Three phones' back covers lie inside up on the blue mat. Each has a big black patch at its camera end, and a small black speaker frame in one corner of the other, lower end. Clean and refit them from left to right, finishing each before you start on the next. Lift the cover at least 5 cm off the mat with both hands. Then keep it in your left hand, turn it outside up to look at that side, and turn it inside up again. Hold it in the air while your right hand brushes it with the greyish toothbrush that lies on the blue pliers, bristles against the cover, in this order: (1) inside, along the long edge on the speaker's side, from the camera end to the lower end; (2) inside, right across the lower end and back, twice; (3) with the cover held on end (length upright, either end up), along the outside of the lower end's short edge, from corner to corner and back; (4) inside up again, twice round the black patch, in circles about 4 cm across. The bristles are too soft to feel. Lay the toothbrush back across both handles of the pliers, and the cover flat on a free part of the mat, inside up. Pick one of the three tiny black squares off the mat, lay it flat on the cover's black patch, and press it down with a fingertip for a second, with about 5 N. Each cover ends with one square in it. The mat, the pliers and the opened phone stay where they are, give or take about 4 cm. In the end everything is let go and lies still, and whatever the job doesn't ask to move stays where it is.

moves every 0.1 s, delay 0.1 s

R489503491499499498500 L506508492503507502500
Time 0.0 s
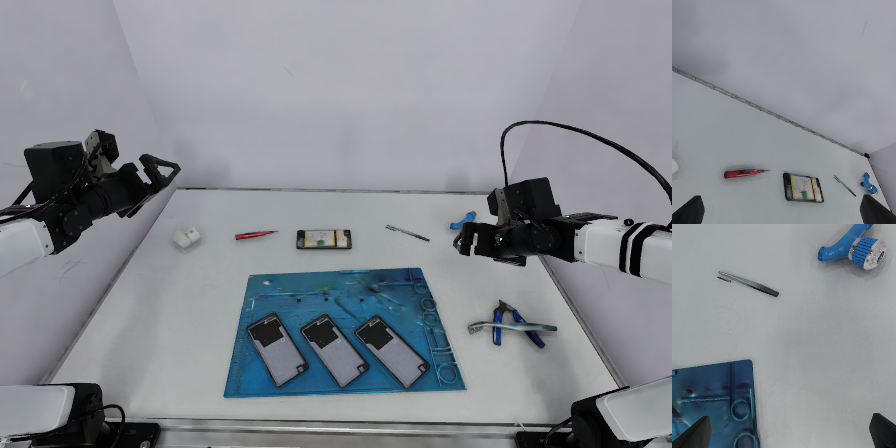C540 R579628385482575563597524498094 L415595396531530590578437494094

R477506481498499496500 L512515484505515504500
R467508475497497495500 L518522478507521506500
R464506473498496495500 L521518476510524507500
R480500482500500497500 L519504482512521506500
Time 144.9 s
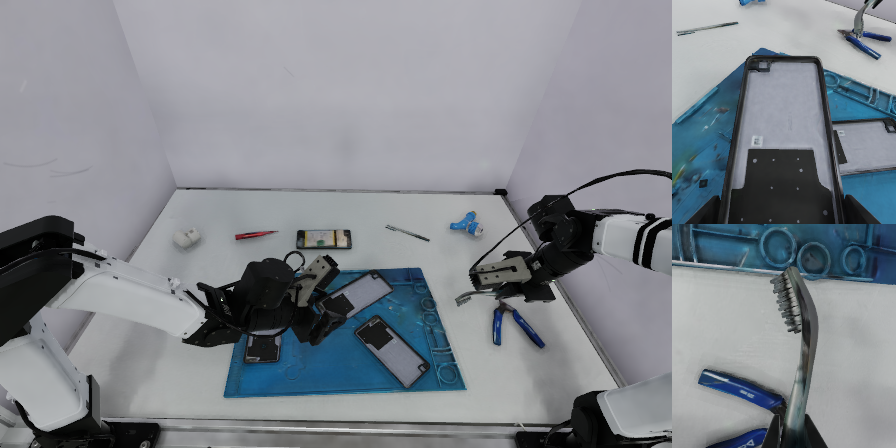C540 R588642358471594519489477597014 L502642350573551546557493418073

R519539466478508506490 L483516498500473503490
R520538465478508506490 L482518498500472503490
R518535466479507507490 L482519499500473504490
R508525471484504506490 L480521497500471505490
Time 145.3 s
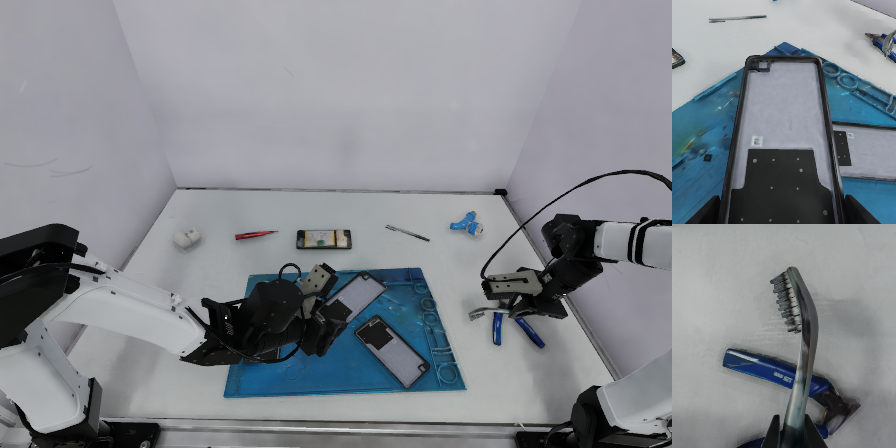C540 R597652353471595507502493600014 L501644347563551558571493430073

R498515476488500506490 L479524496499468506490
R491507479492498505490 L478527494499465507490
R490505481493498505490 L475529492499464508490
R491505481493499505490 L470530492500462509490
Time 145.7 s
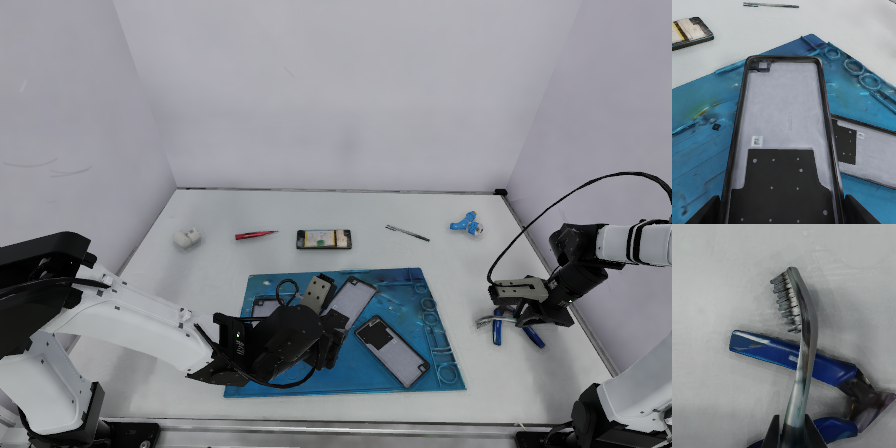C540 R600655352470595503505499600014 L500646342548554569585491448073

R491505481493499505490 L466530492501462510490
R492505483493499504490 L464528491502462510490
R494503487495499503490 L462528490503463511490
R496501493497499502490 L459527490504463512490
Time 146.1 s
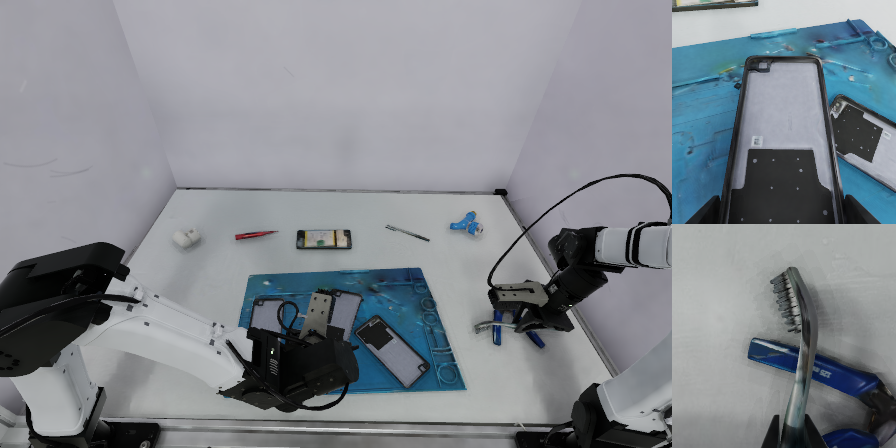C540 R598656348467594499504503600014 L499652337525560576596491475073

R498500496 L458525490504465513490
L459518494506473513490
R501502504502500499490 L459516499508481512490
R502504508504500498490 L462513504509488511490
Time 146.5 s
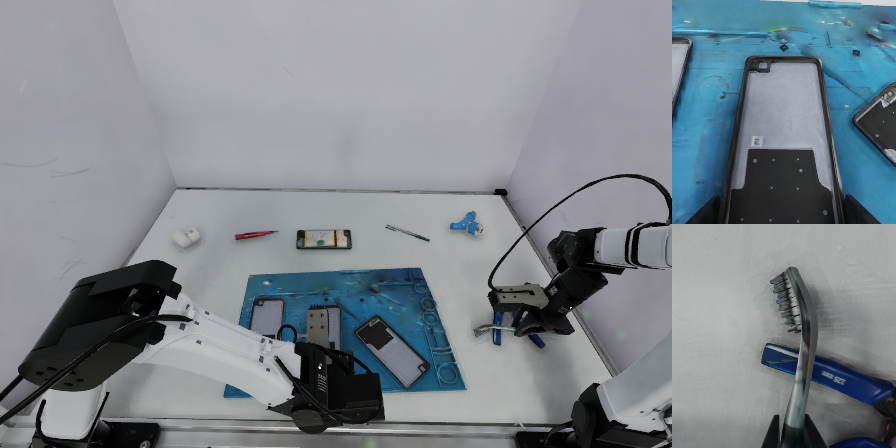C540 R597656347465594496503505600014 L495658333501565576600494505073

R502505511505500498490 L469513506510493510490
R503506513506501498490 L474514506510496510490
R504504513506501498490 L476514506510498511490
R503505509504501498490 L480513506509500511490
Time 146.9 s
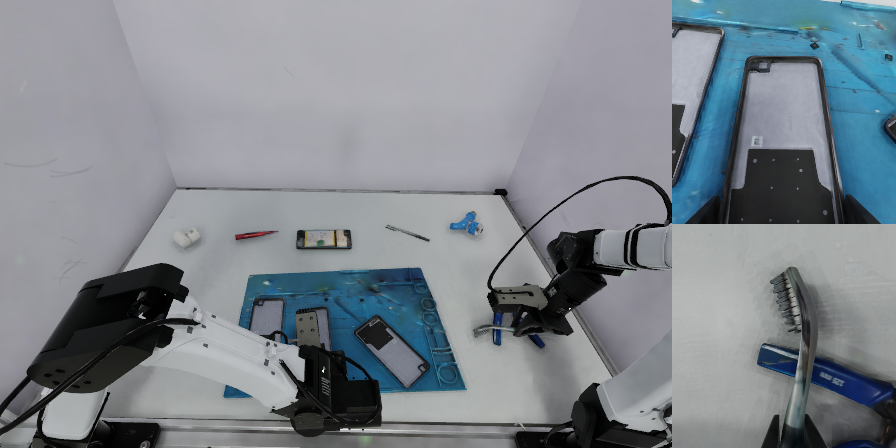C540 R598658347466594498503503600014 L492659333495565576599493513073

R502505505502501499490 L485512505508502511490
R501506502500501499490 L489512505508503511490
R501505501 L490512505508503511490
R501504503 L489512505508503511490
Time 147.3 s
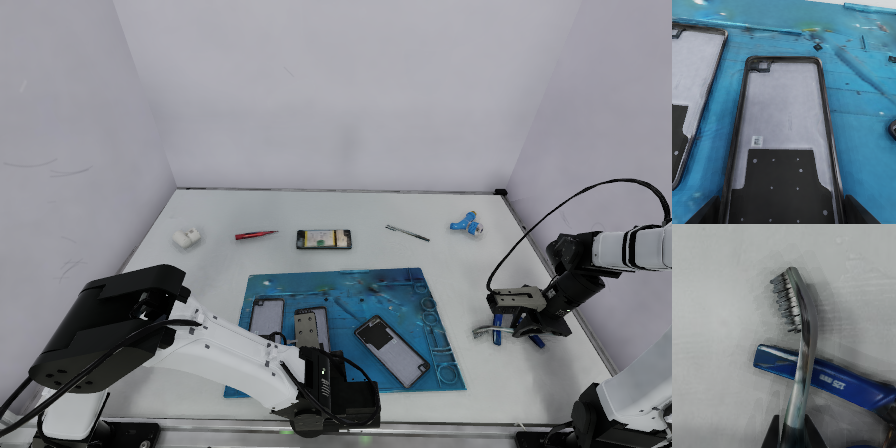C540 R598659347466594498503504600014 L491659333494564577599493513073

R502502504 L489511504507503510490
R502501505 L489511504507503510490
R502501505 L488511504507502510490
R502501505 L487511504507502510490
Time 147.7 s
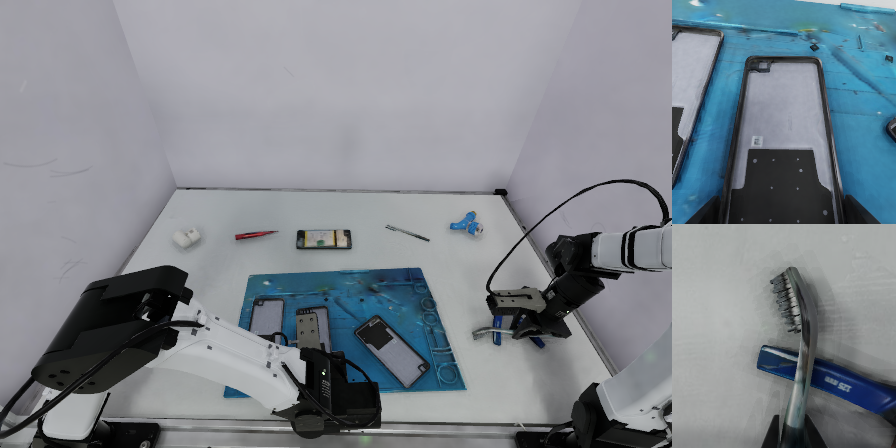C540 R597659347466594497503504600014 L492660333495563577599493512073

R502501505 L487510503506502510490
R502501503 L489507503504501508490
R502501502 L492503502502500504490
L495501502
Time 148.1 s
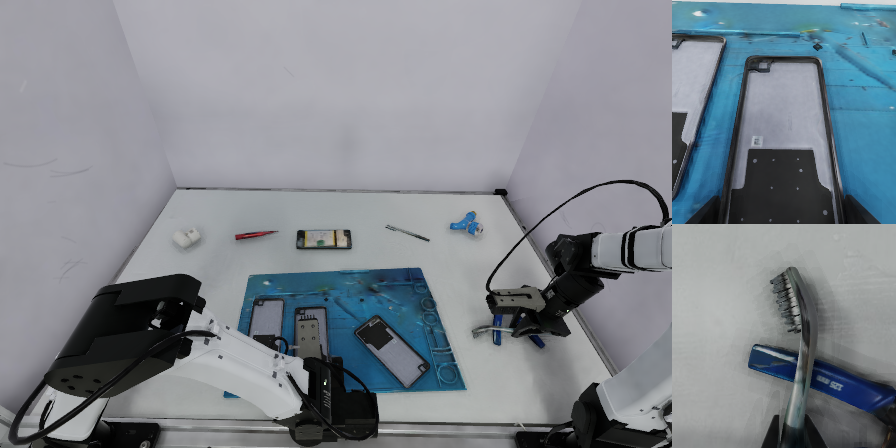C540 R598659348466594499503502600014 L490662334493559581600499509073

L495501501
L495501501
L496501500
L497501500
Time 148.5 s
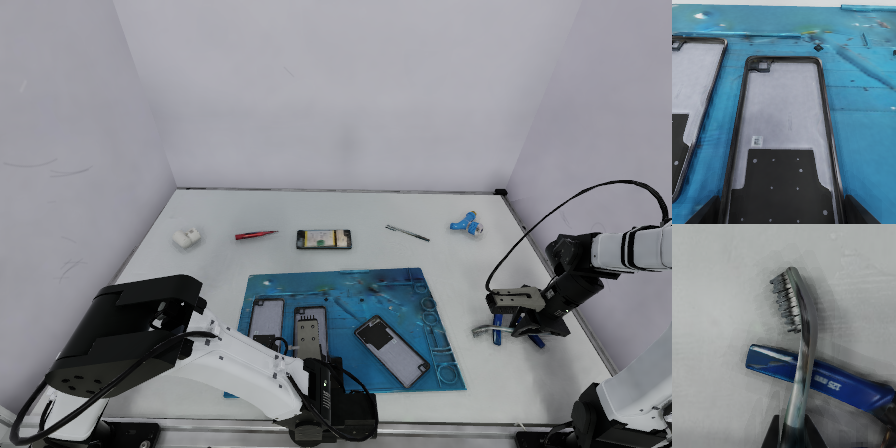C540 R598660348466594500504502600014 L490662334493558581600499509073

L497501500
L498501500
L498501499
L498501499
L498501499
L498501499
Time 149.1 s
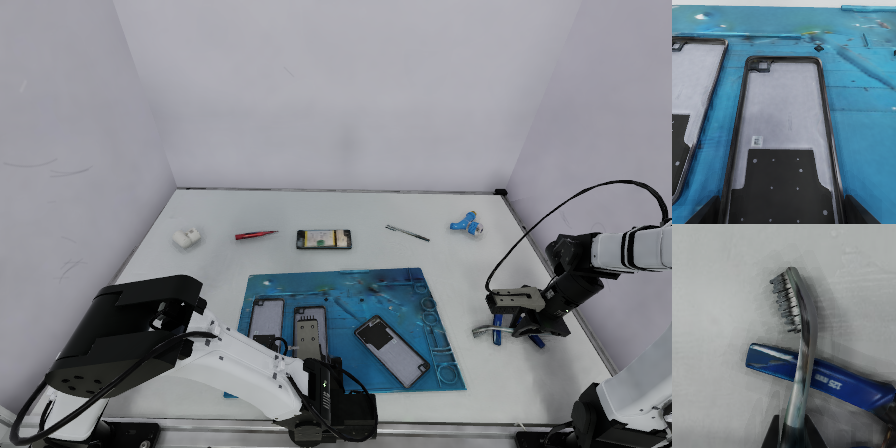C540 R598660348467594499504502600014 L490662334493558581600499509073

L498501500
L498501499
L498501500
L498501499
R500499500500500500527 L498501499499499501520
R500499500500500500527 L498500499499499501520
R500499501500500500523 L499500500499500501516
R500499501 L506501501
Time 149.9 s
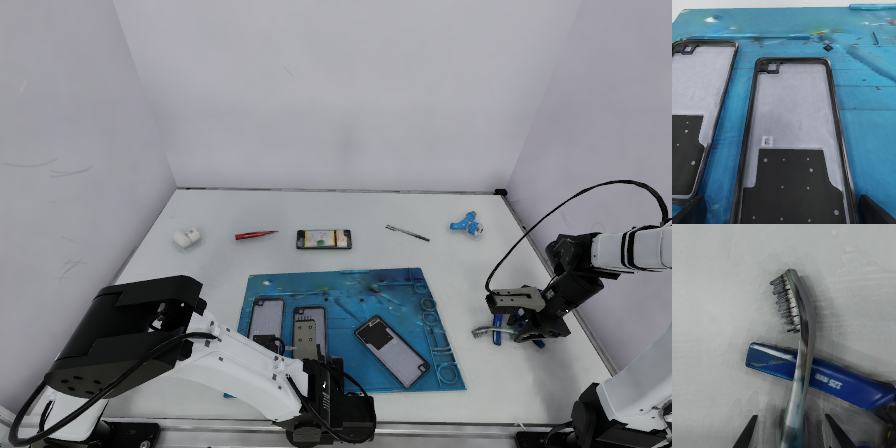C540 R598660348467594499504502600038 L487662334490557581599503510091

L507501501
L507501501
L507501501
R500486498499500500500 L510486501499500496500
R500472495499499501500 L513471501499500495500
R499459492497500501500 L511461502494506497500
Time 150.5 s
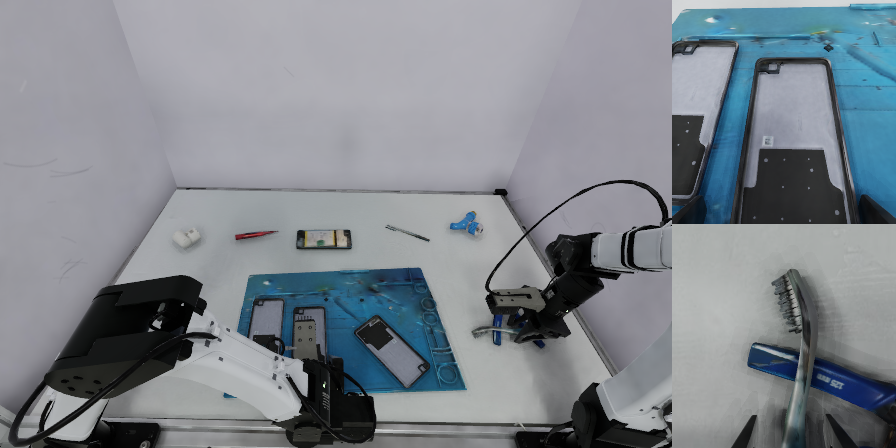C540 R598659348466594498504504600039 L487662334490558581599504510092

R499449492498499501500 L510451503489512499500
R499451498500499500500 L509449510487518500500
R500457503502499500500 L510454516486521502500
R501471502 L514467525486524504460
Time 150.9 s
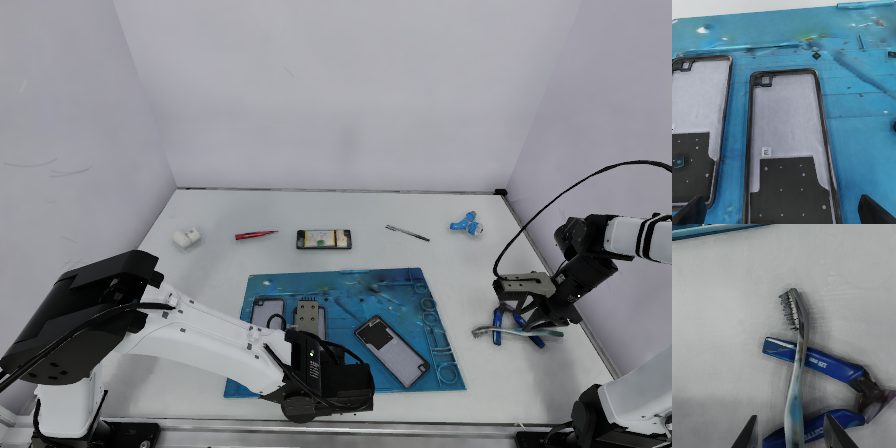C540 R598647348466594498504504600039 L488653335495568573600506501092

R500482500 L520476530485526504460
R500489498 L522482533485527504460
R500491499 L526480534485527502468
R501492502503499500500 L530477534486527500474
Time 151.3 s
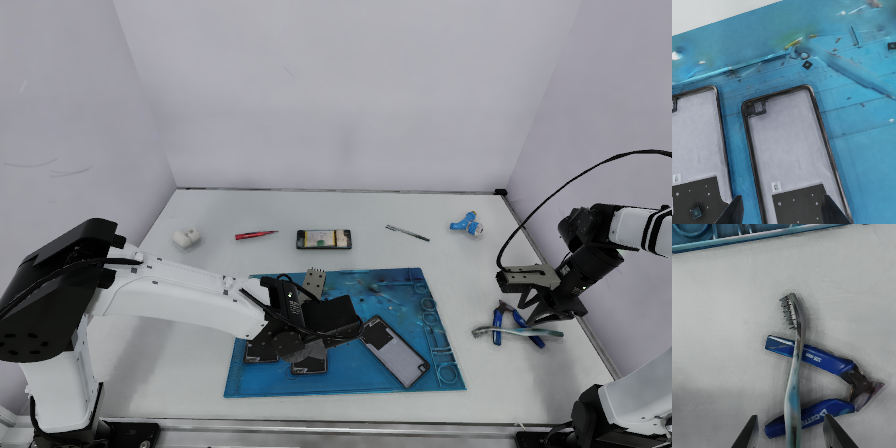C540 R598643348466594497504505600039 L487651345500581558597514481040

R501492502503499500500 L530478534486527500489
R501492503503499500500 L525488533485528502500
R501494503503499500500 L519498531484528505500
R501497502 L516504530483528507500
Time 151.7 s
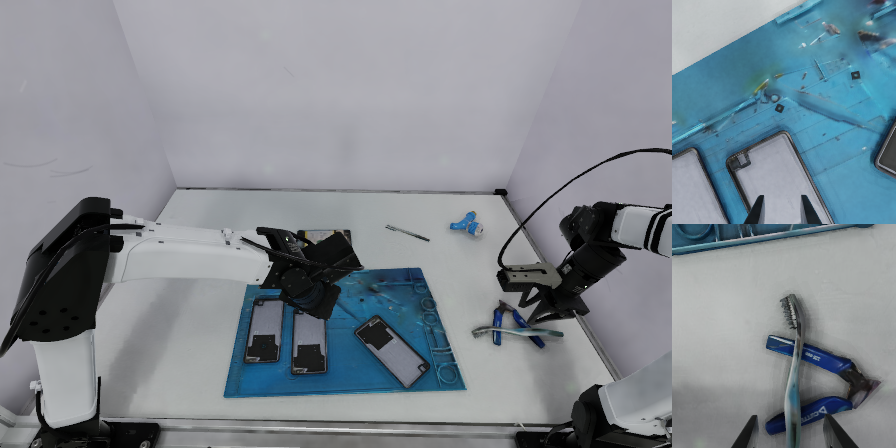C540 R598642348467594498504503600039 L493646357510590542590509458021

L516502527484526506500
L514498517488521504500
L511497512490519503500
L508495509491517503500
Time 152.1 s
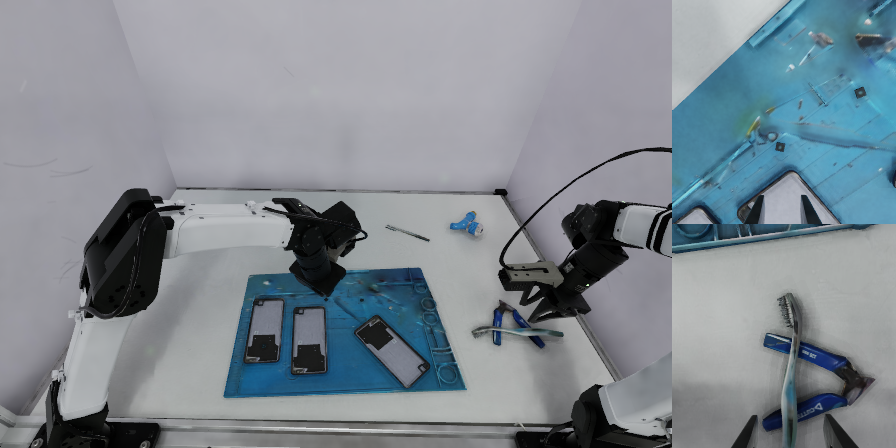C540 R598641348467594499503502600039 L495650367511596524580506440021

L510493513493515502500
L508494514494512502500
L504495508496508502500
L503497502498505501500
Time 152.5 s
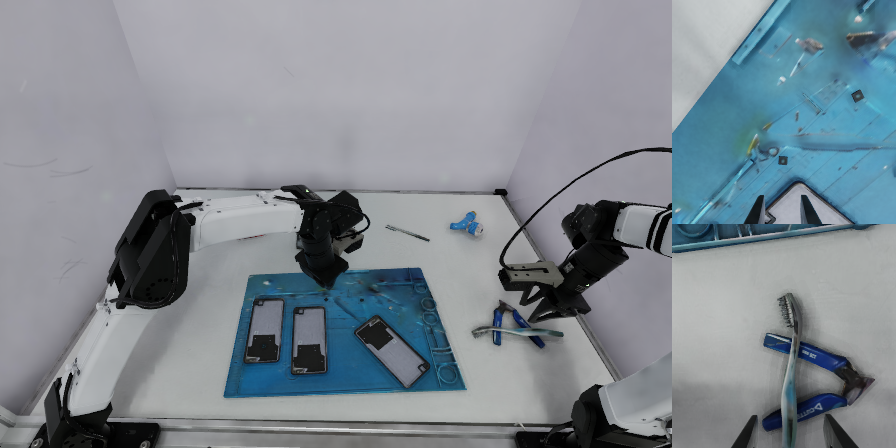C540 R598641348467594499503502600039 L497651371511599513571502430021

L503498497500503500500
L506499498
L506501499
L506503499
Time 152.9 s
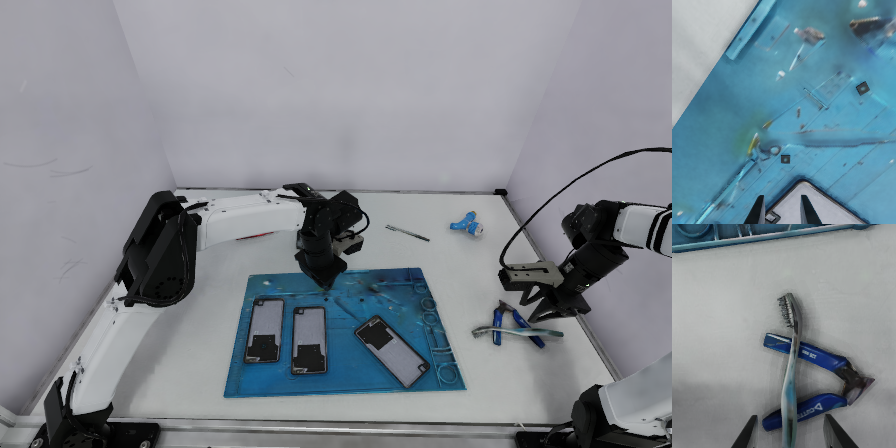C540 R598641348467594499503502600039 L496652371509599509569501427021

L508501500503500498500
L510497503504500497500
L512493505505500497500
L512493505505500497500
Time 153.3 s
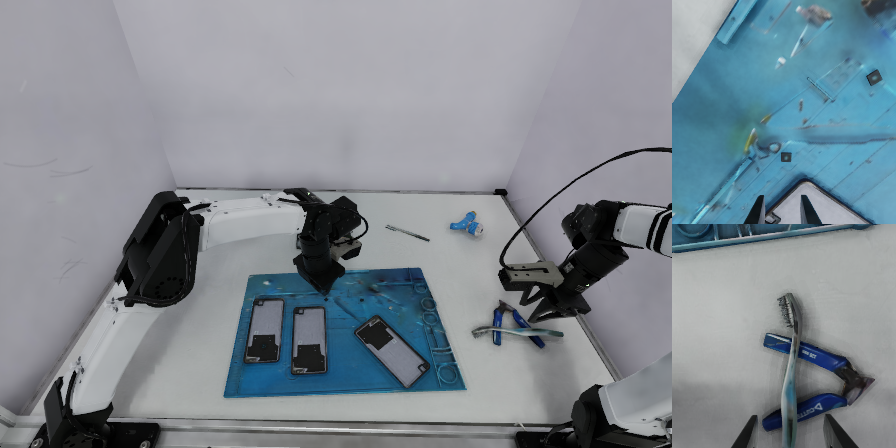C540 R598641348467594499503502600039 L494654370507599508569501427021

L511493504505500497500
L511493505505500497500
L510493505504500497500
L509493503504500497500
L507494502503500498500
L505496501
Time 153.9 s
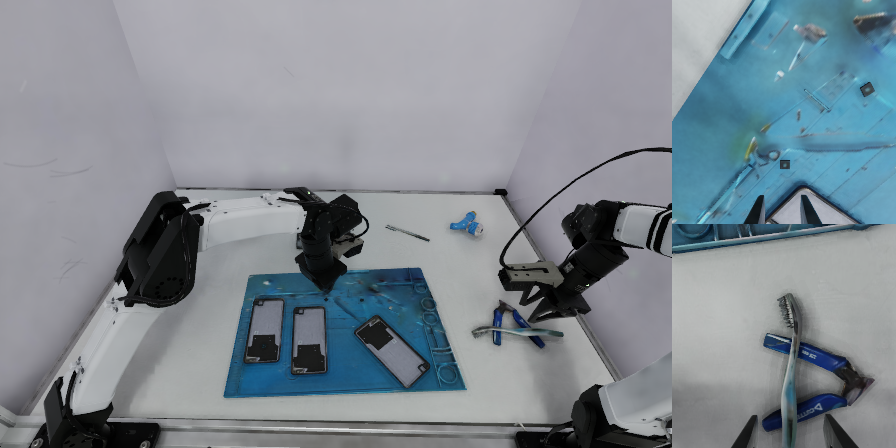C540 R598641348467594499503502600039 L496654371510599510568501427021

L502497500
L500497501
L499498501
L499498501
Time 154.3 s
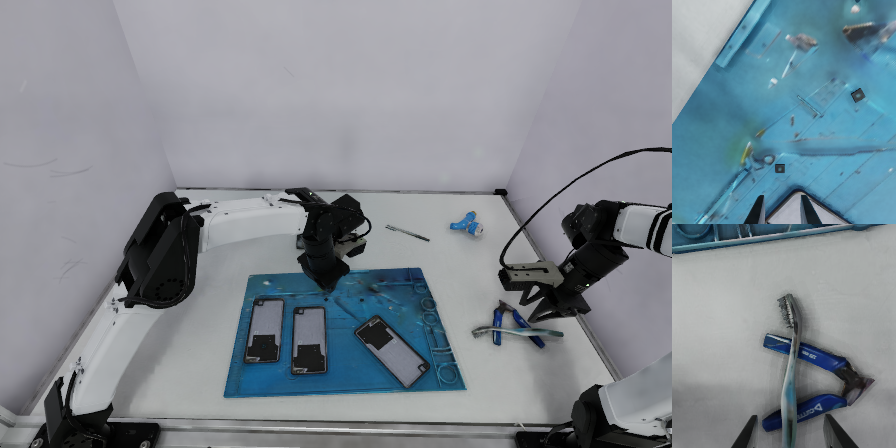C540 R598641348466594499503502600039 L497653371511599511568501427021

hold
hold
hold
hold
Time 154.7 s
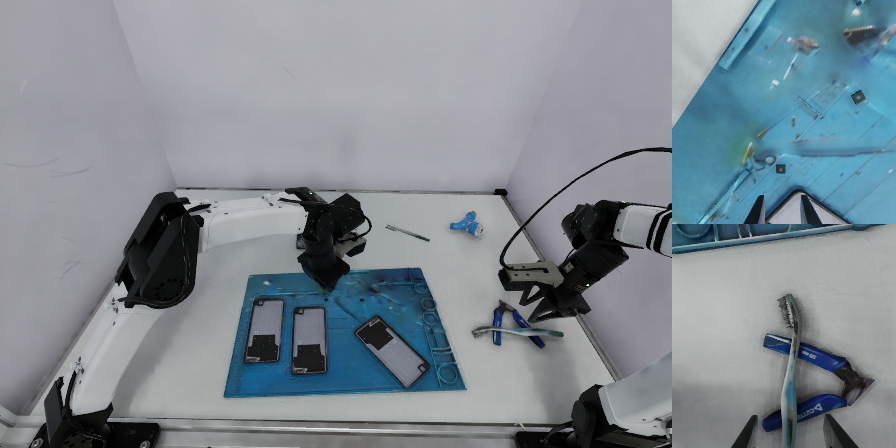C540 R598641348466594499503502600039 L498653371511599512568501427021

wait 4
L500510501
L501518502501500499500
L502524503
L502528503501501499500
L501525503
L501524502
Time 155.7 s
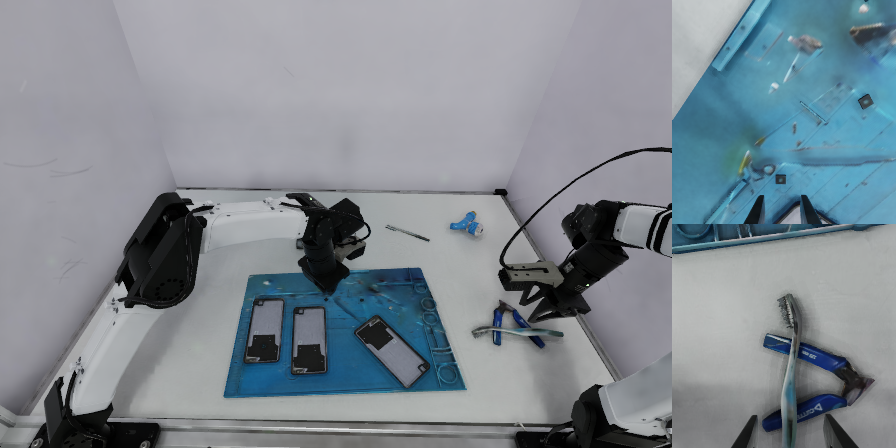C540 R598641348466594499503502600039 L498656371512598513568501427021

L499524500
L499520500
L497519499499500501500
L496520498
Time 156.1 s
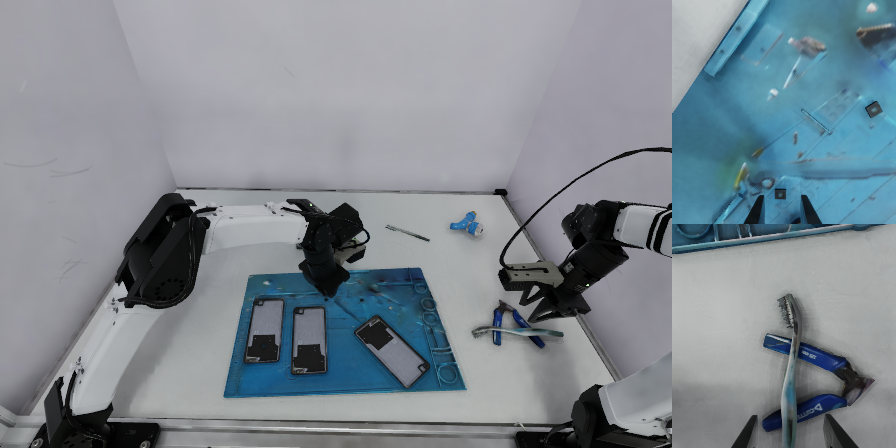C540 R598641348466594499503502600039 L498659372513598514568501427021

L493522496498500503500
L493521496498500503500
L495517497498500502500
L496516498
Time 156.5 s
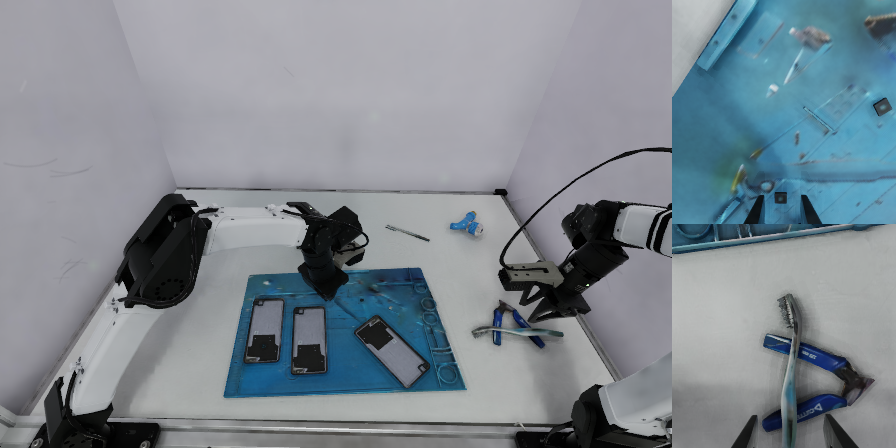C540 R598641348466594499503502600039 L497661371512598513568501427021

L496515498
L496515498
L496515498
L497513498
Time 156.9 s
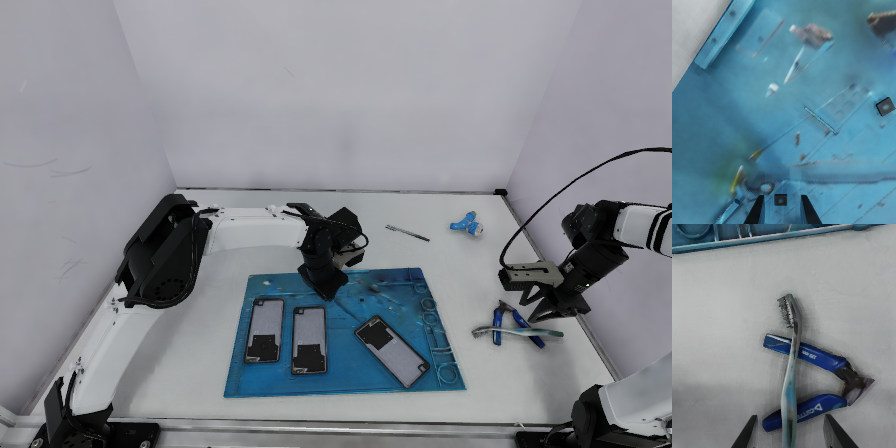C540 R598641348466594499503502600039 L497662371512598513568501427021

L498509499
L499506500
L499506500
L499506500
L499506500
L499506499
L500506499
L500506499
L499506500
L499506500
L499506500
L500506499499501501485
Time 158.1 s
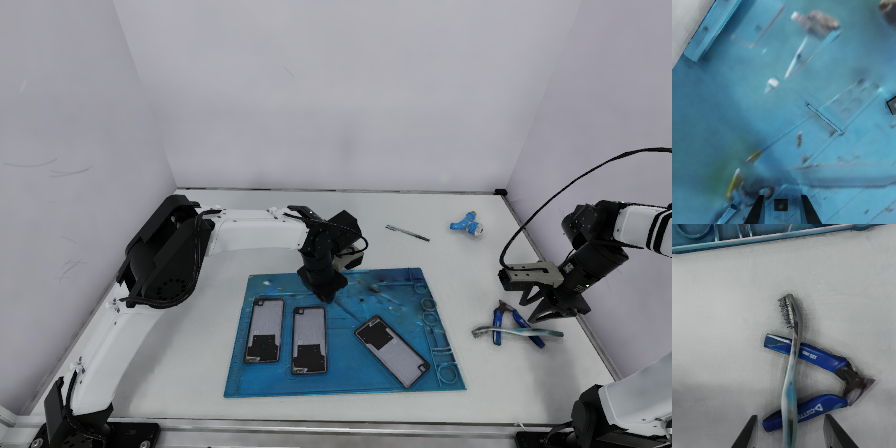C540 R598641348466594499503502600039 L497663371511599512568501427021

L500506499499501501485
L499506500500501501492
L497503499
L497503500
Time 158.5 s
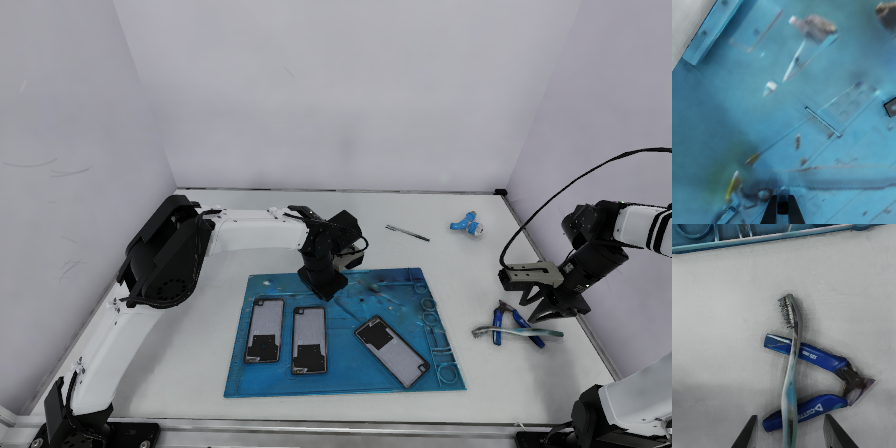C540 R598641348466594499503502600039 L497663371512599512568501427007

L497503499
L498485500
L499468501501500500500
L498458488501499499500
L497451476502499498500
L494456462502499497500
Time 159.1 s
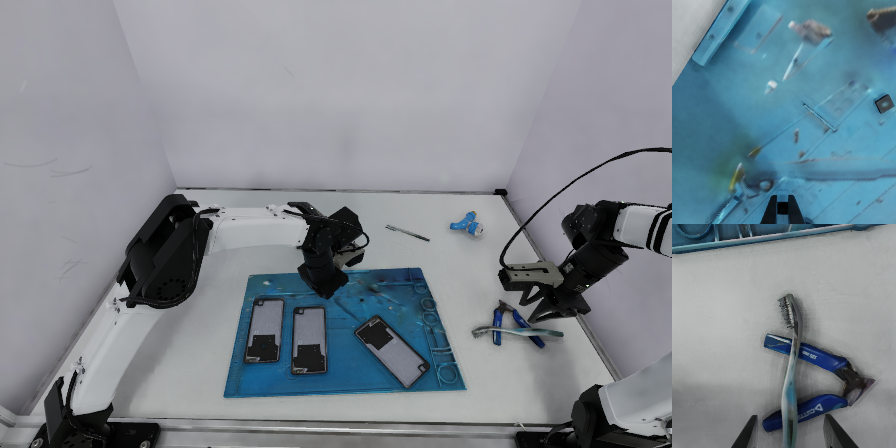C540 R598641348466594499503502600039 L497661370511599512569501427007

L495457452503500496500
L498462453504500495500
L499471457504499494500
L499477460504498494500
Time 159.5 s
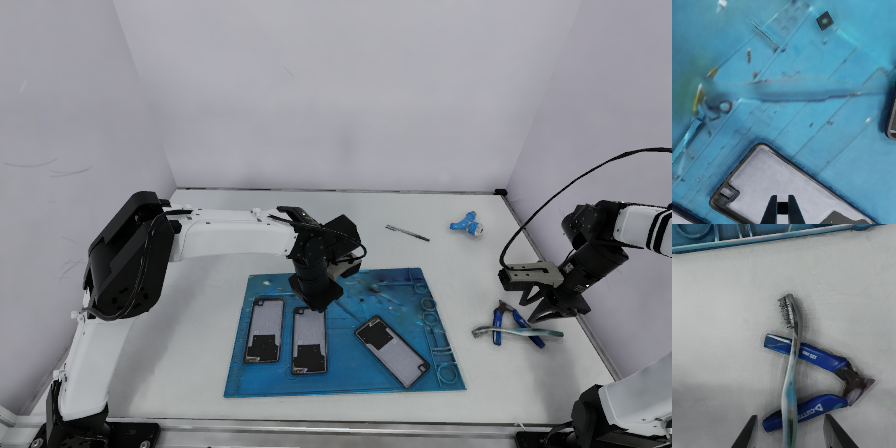C540 R598641348466594499503502600039 L494654356510599511568501426007

L497481460504497495500
L498485461504498495500
L499488464504499495500
L499491470503499495500
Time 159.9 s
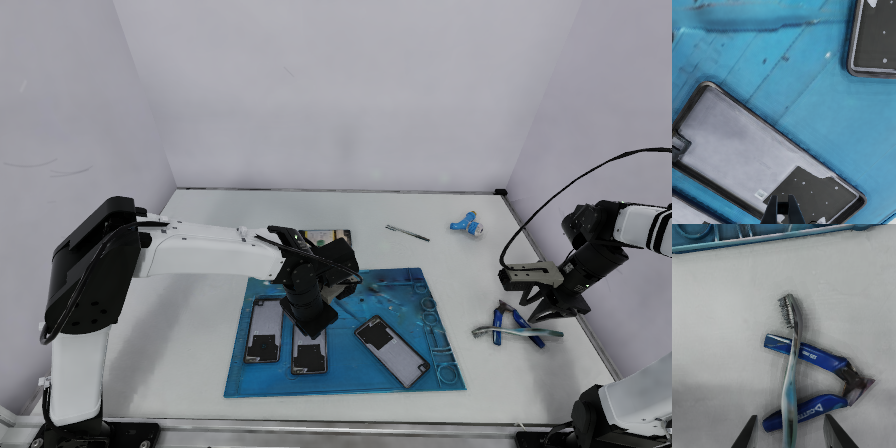C540 R598641348466594499503502600039 L491655342509599511568502426007

L500491480503499495500
L503487491503499495500
L506483498503499494500
L507481501504499494500
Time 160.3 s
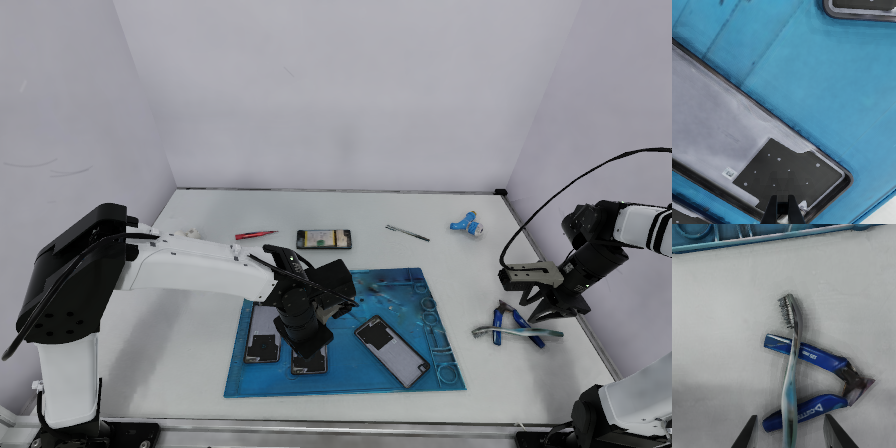C540 R598641348466594499503502600039 L489658335509599510567502426007

L506481501503499495500
L505481501503500495500
L504481500503500496500
L504482500503500496500
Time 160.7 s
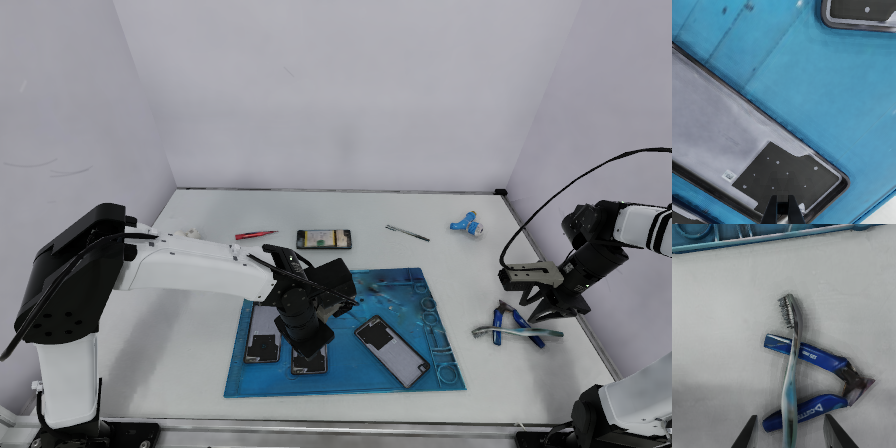C540 R598641348466594499503502600039 L490657335511599511568501427007

L502488499502500498500
L500496499
L499502500
L498510500
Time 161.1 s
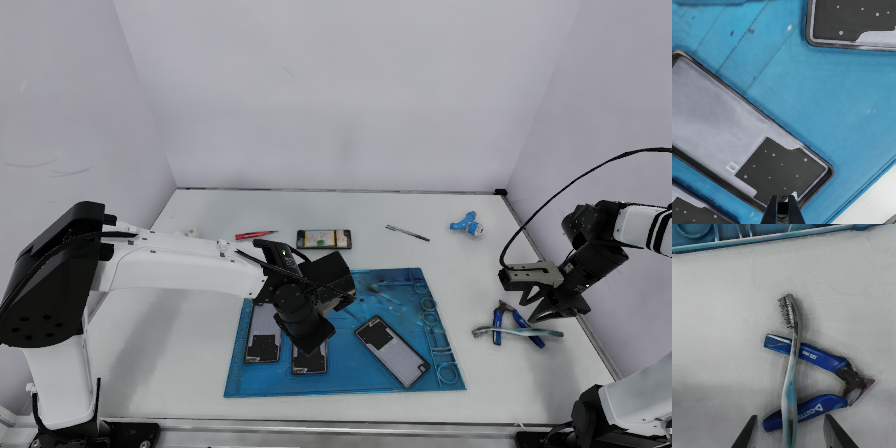C540 R598641348466594499503502600039 L491652335515598514568500427007

L498515500
L498519500499500503500
L498522500498500503500
L499523501498500503500
L499524500498500503500
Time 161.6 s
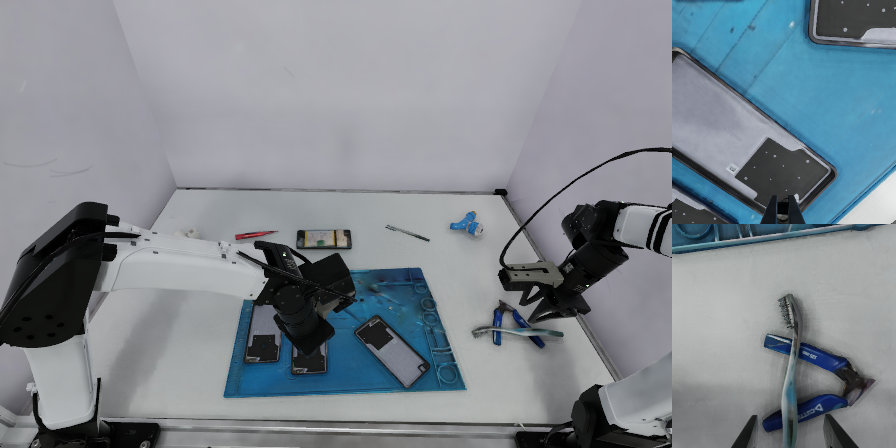C540 R598641348466594499503502600039 L491653335514598514568501427007

L498523500498500503500
L496521499498500503500
L494520498498500503500
L494518498498500503500
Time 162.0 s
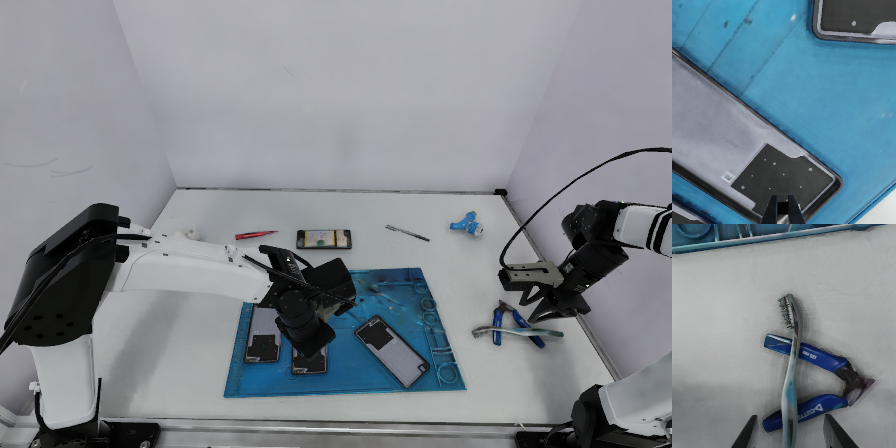C540 R598641348466594499503502600039 L490656335513598514568501427007

L495516499498500503500
L497514500
L497513500
L497513500
L497513500
L497512500
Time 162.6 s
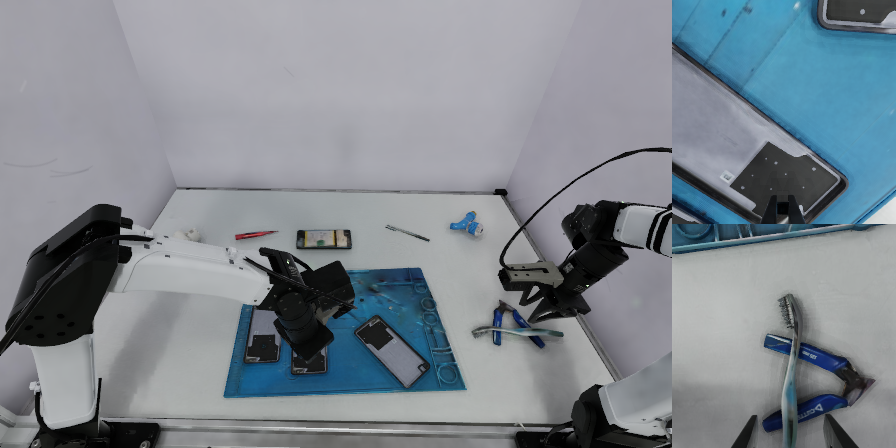C540 R598641348466594499503502600039 L490658335512598513568502427007

L498509500
L499504500
hold
hold
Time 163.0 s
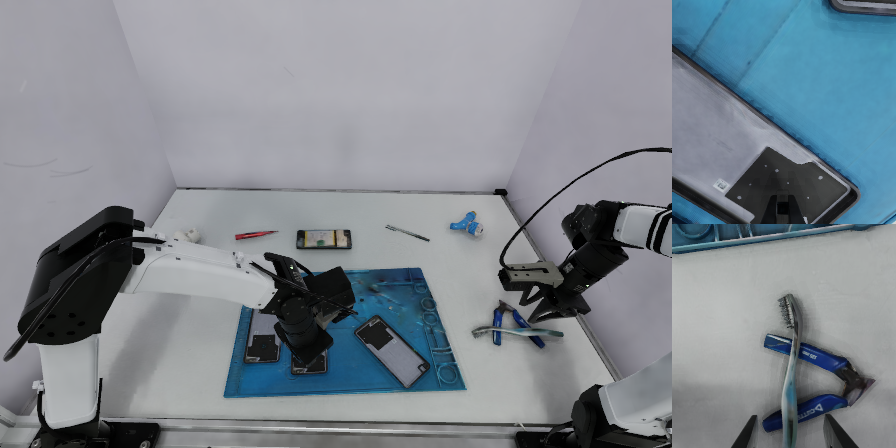C540 R598641348466594499503502600039 L489661335510599512568502427007

hold
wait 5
L500501500
L500503500
L500503500500500500513
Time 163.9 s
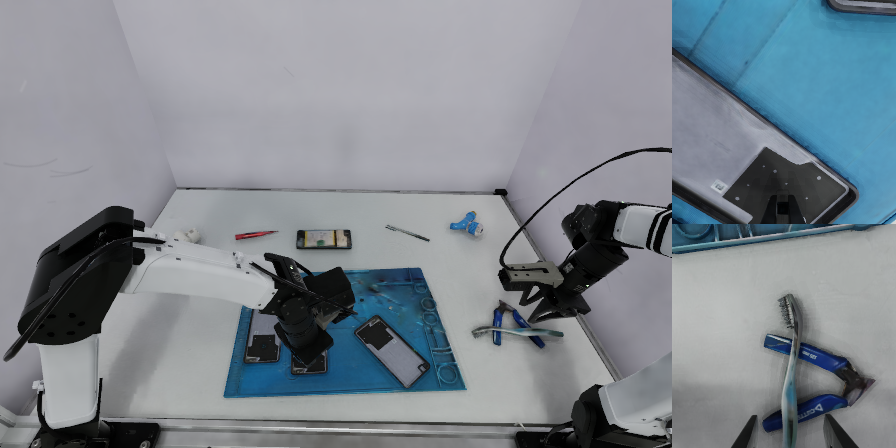C540 R598641348466594499503502600039 L489661334510599512568502427007

L500503500500500499513
L501502501500500499509
hold
L502499501
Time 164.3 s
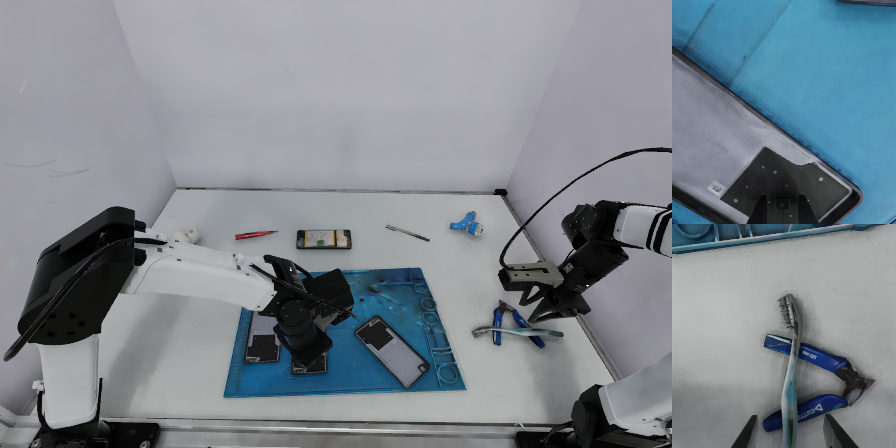C540 R598641348466594499503502600039 L489662334510599511568502427019

L501499502
L500489501
L499479500
L494482499496500507500
L491484498493500511500
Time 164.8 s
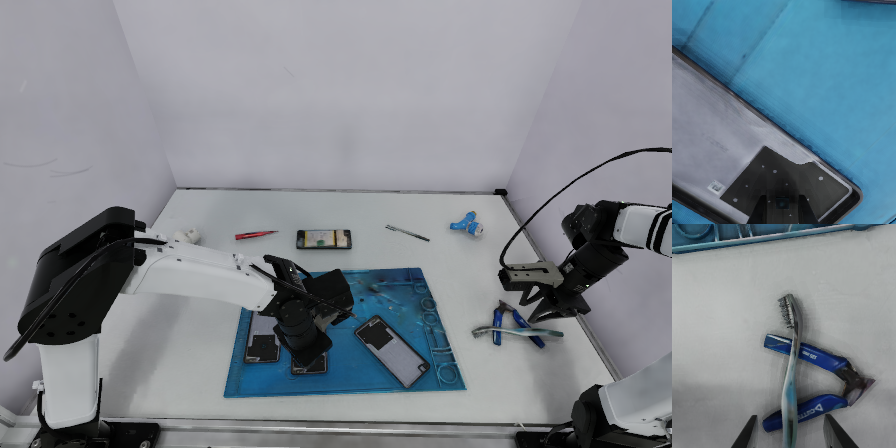C540 R598641348466594499503502600039 L488661334509599511568502427019

L491488499493500511500
L488499499491500513500
L486505498490500516500
L492506499492501512500
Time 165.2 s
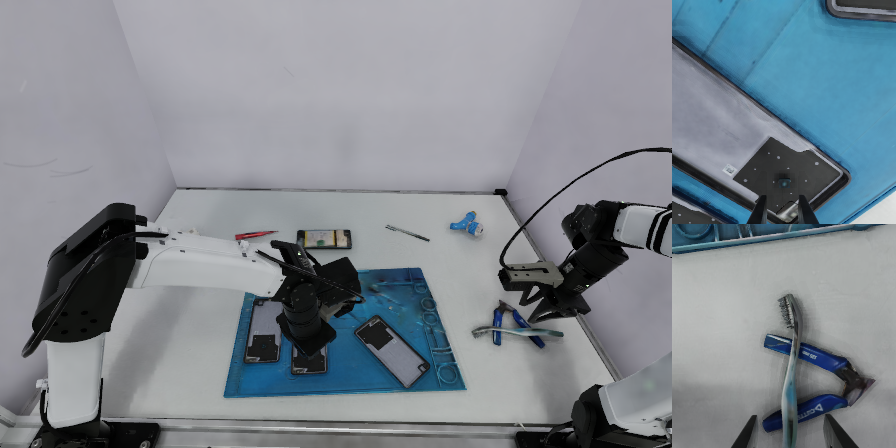C540 R598641348466594499503502600039 L489657335503600506568503427019

L495505499496501507500
L494506497498501504500
L496506498
L496506498
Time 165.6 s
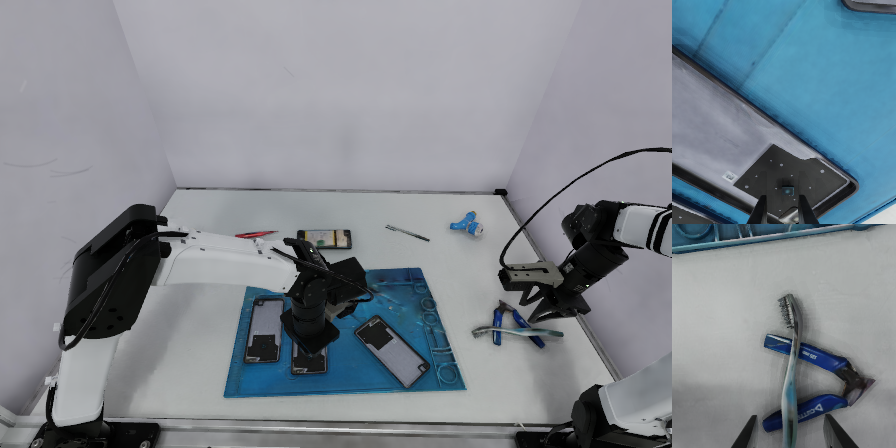C540 R598641348466594499503502600039 L489659335498600503568504427019

L496506498
L496506498
L496506498
L496505498
L497503498
L497501499
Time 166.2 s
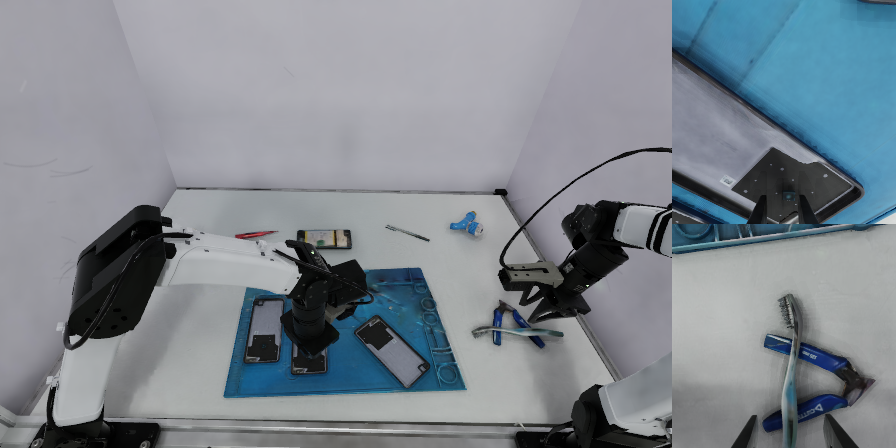C540 R598641348466594499503502600039 L488660335496600502568504427019

L498499499
L498500499
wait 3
L499500499500500500488
L500501499500500499488
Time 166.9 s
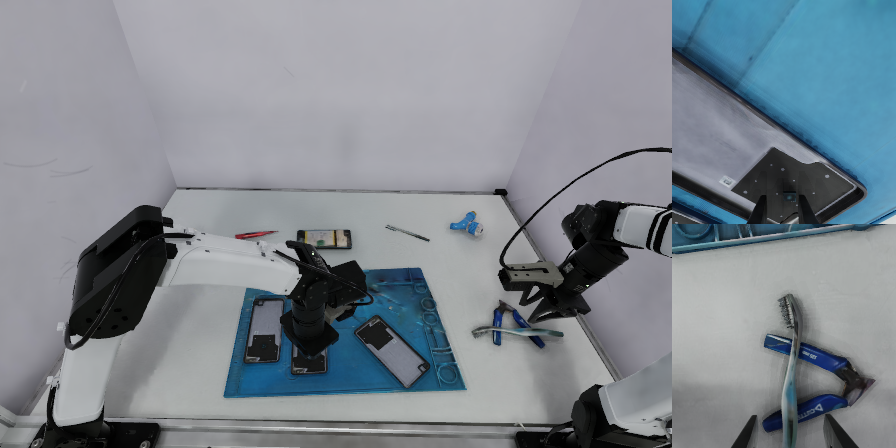C540 R598641348466594499503502600039 L488660335496600502567504426016

L502503500501500498493
L504505502501499497500
L505505502502499497500
L504505502501499497500
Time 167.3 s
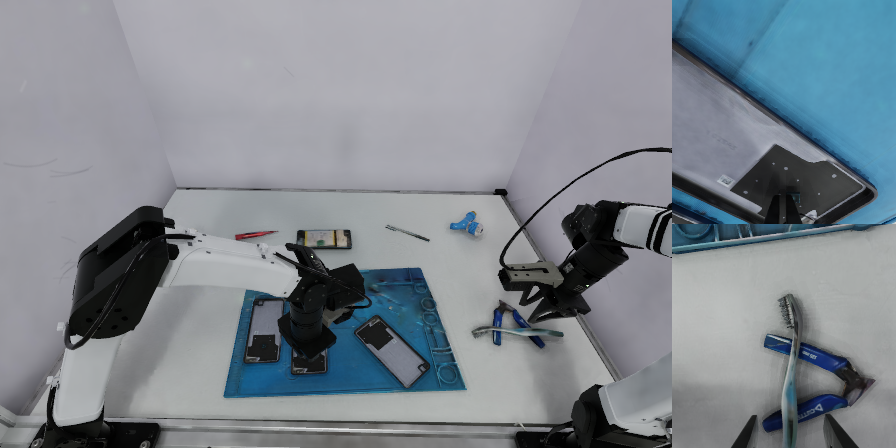C540 R598641348466594499503502600039 L487662334494600501567505426004

L502507500
L500509500501499498500
L499510499
L499510499
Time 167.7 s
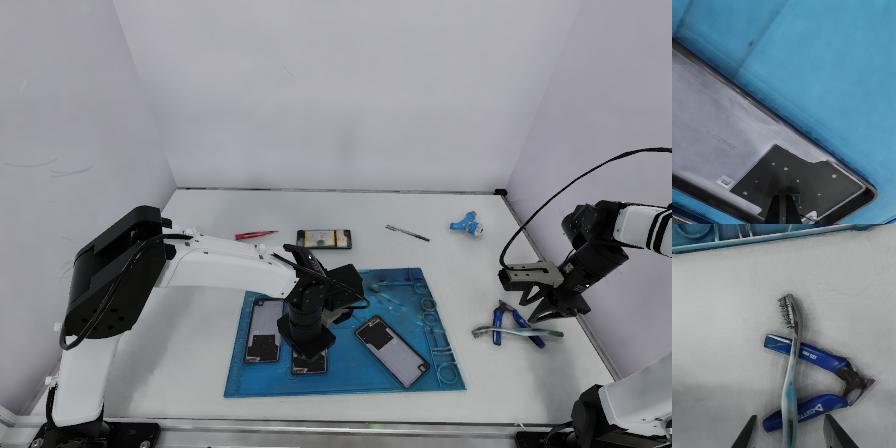C540 R598641348466594499503502600039 L487662334496600502567504426004

L499510500
L498510500
L498510500
L499510500
L499510499
L499510499
L499510499
L499510500
L499510500
L498510500
L499510499
L499510499
L499510499
L499510500
L498510500
L498510500
L499510499
L499510499
L499510499
L499510500
L499510500
R493499503499506494540 L504497502501499499500
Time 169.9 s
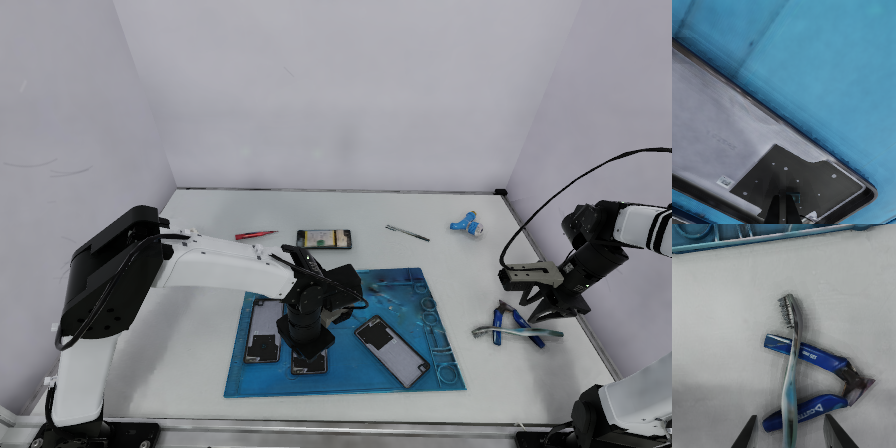C540 R598641348466594499503502600039 L487662334497600503568504426004

R486499506498512489540 L509485504502499496500
R479500507499517486540 L509481504502499496500
R477501508502520484515 L508477504502499496500
R478501509506521485509 L507472504501506491500
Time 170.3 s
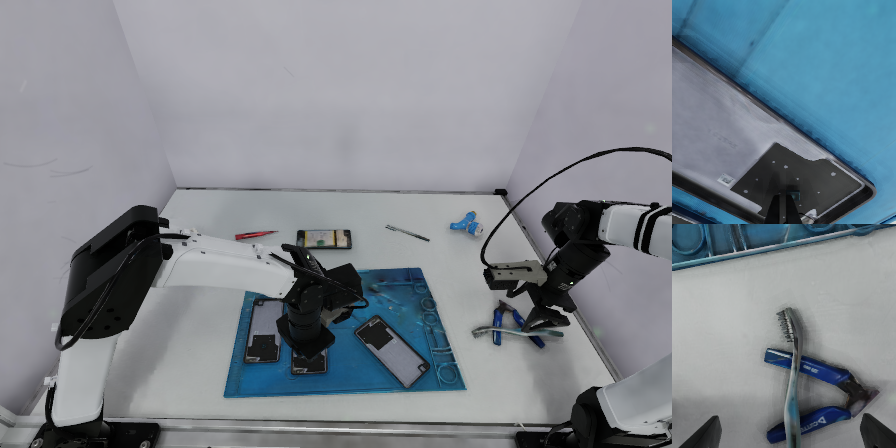C540 R592642349473596497509505599087 L487661334497600502567504426004

R478501511509521487500 L505468503501512487500
R475502513512521490500 L506462503501518482500
R474502514514521492500 L508459504501520479500
R473502513516521495500 L516463508502522476540
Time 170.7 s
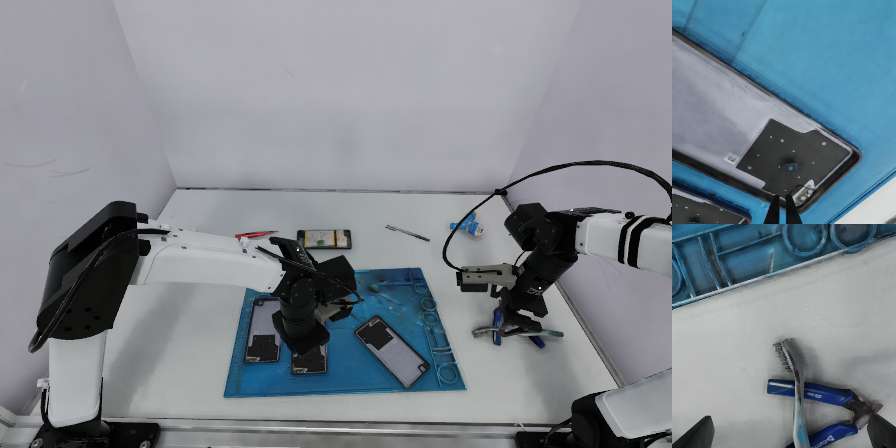C540 R583644349484599504522500598091 L485656334503600501560499420004

R472501514517521497500 L522469508502523476540
R471501512518521500500 L529478510502524476540
R470500512519520502500 L535482512501525476540
R469499511519520505500 L538483514502525475540
